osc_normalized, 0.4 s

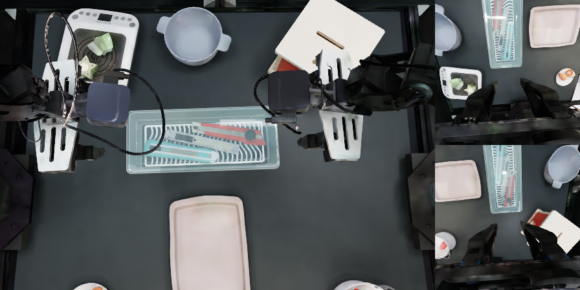R 121 -131 169, -1 33 -94, 100 3 0, 54. L 108 194 170, -1 -27 -96, -100 -4 2, 53. Camera -1 -1 697, 16 1 -99, 0 -100 -1

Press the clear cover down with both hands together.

done
